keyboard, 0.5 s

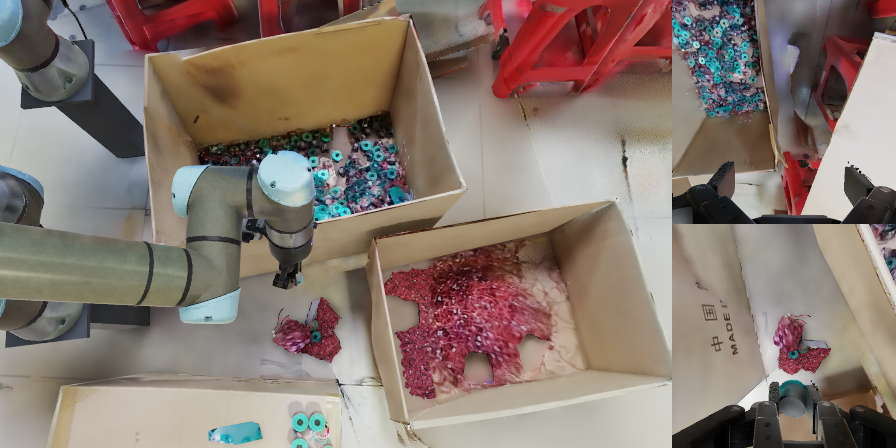R -82 859 120, -4 95 -30, 27 30 92, 24. L -280 479 695, 48 87 4, -9 0 100, 88. Camera 1304, 0 97 25, 100 0 0

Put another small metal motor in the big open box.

R> a5 r78 w83 k2 l3 x24
